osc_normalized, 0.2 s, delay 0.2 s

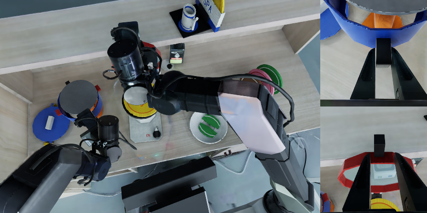R 496 -49 336, 92 -20 -34, -22 -98 0, 28. L 414 154 98, 80 27 -54, 31 -95 -1, 16. Camera 140 0 792, 34 -12 -93, -32 -95 0

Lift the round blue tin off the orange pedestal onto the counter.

[0.000, 0.000, 0.000, 0.000, 0.000, 0.000, 0.46, 0.000, -0.003, 0.003, 0.000, 0.000, 0.000, 1.00]
